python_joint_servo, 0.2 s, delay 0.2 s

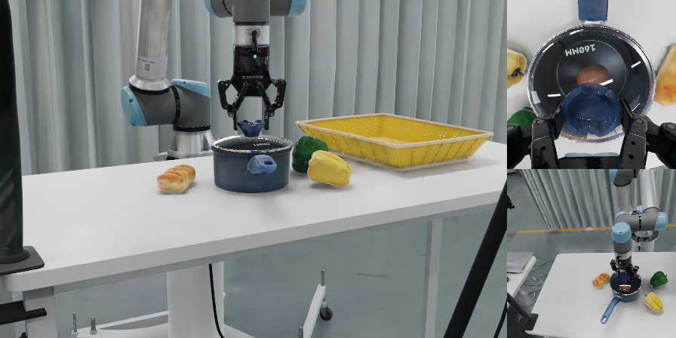R joints 122 -108 -89 -73 90 22, 585 209 127, 0 0 -100, 18 -98 0, 62. Camera 1914 269 342, -97 -4 -23, -4 100 0
arm.servo_j([2.131, -1.878, -1.557, -1.267, 1.567, 0.384])
arm.gripper.move(0.062)

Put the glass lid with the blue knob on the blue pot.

arm.servo_j([2.131, -1.876, -1.553, -1.273, 1.567, 0.384])
arm.gripper.move(0.089)
